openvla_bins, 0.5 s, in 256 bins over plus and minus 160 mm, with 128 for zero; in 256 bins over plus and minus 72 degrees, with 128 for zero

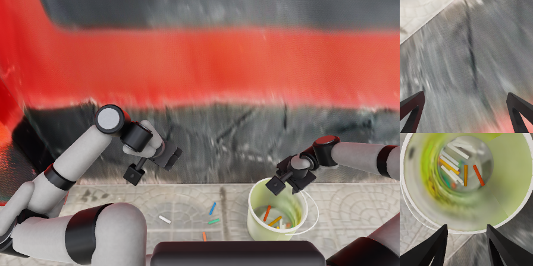R 289 174 894, 1 67 74, -58 -60 55, 43. L -120 45 806, -1 11 99, -82 -56 5, 89. Camera 1050, 0 -66 -75

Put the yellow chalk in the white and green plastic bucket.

done
